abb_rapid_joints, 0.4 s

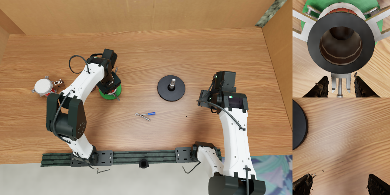R joints -9 64 55 -63 3 8, 224 -296 175, 30 -10 -95, -30 -95 0, 57. L joints -15 109 80 -62 0 -52, 332 155 87, -1 1 -100, 59 -80 -1, 31. Camera 4 -19 907, 32 0 -95, -3 -100 -1
T_ROB_R: MoveAbsJ [-9.1,64.0,55.3,-63.4,2.7,7.5], vmax, fine, tool0;
T_ROB_R: g_MoveTo 57.1;
T_ROB_L: MoveAbsJ [-15.3,108.6,79.8,-61.9,0.1,-52.3], vmax, fine, tool0;
T_ROB_L: g_MoveTo 31.4;

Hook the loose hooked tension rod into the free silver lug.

T_ROB_R: MoveAbsJ [16.9,65.4,49.7,-58.4,3.7,9.3], vmax, fine, tool0;
T_ROB_R: g_MoveTo 26.4;
T_ROB_L: MoveAbsJ [-15.3,105.7,87.5,-71.6,0.0,-52.4], vmax, fine, tool0;
T_ROB_L: g_MoveTo 31.8;
